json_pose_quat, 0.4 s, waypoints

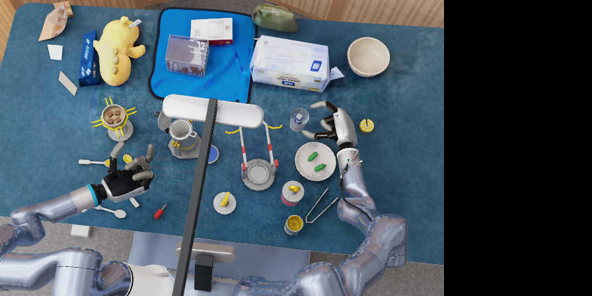R 519 -233 63, 24 95 -18, 97 -24 0, 70, tips -20 84 132, -30 147 139, -27 82 75, -44 82 67, -61 88 57. L 341 211 210, 97 5 24, 20 -76 -63, 72, tips 40 80 128, 56 145 137, 54 83 87, 90 89 99, 80 91 59. Camera -82 -48 1505, 32 3 -95, 11 -99 0
{"right": {"position": [0.519, -0.233, 0.063], "rotation": [0.394, -0.605, -0.473, -0.506], "gripper": 0.070, "thumb": [-0.020, 0.084, 0.132], "index": [-0.030, 0.147, 0.139], "middle": [-0.027, 0.082, 0.075], "ring": [-0.044, 0.082, 0.067], "little": [-0.061, 0.088, 0.057]}, "left": {"position": [0.341, 0.211, 0.210], "rotation": [0.290, -0.582, 0.196, -0.734], "gripper": 0.072, "thumb": [0.040, 0.080, 0.128], "index": [0.056, 0.145, 0.137], "middle": [0.054, 0.083, 0.087], "ring": [0.090, 0.089, 0.099], "little": [0.080, 0.091, 0.059]}}

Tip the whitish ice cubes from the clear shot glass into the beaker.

{"right": {"position": [0.518, -0.232, 0.062], "rotation": [0.395, -0.603, -0.475, -0.504], "gripper": 0.069, "thumb": [-0.020, 0.085, 0.132], "index": [-0.030, 0.146, 0.139]}, "left": {"position": [0.340, 0.211, 0.210], "rotation": [0.289, -0.582, 0.197, -0.734], "gripper": 0.080, "thumb": [0.039, 0.080, 0.127]}}
